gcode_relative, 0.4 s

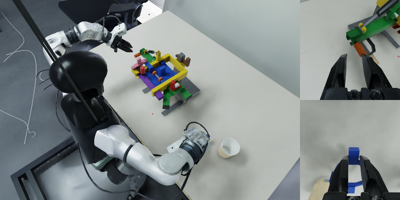R 248 -275 54, 15 6 -99, 23 97 9, 15. L 327 206 206, 64 -47 -61, -56 -83 5, 24. Camera -35 -357 824, 34 40 -85, 76 -65 0

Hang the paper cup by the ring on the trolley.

T1 G91 G1 X31.4 Y15.0 Z51.0 A-7.8 B-10.1 C11.9 S0.0
T2 G91 G1 X-2.3 Y-66.7 Z50.7 A-15.5 B-8.6 C-5.0 S24.7
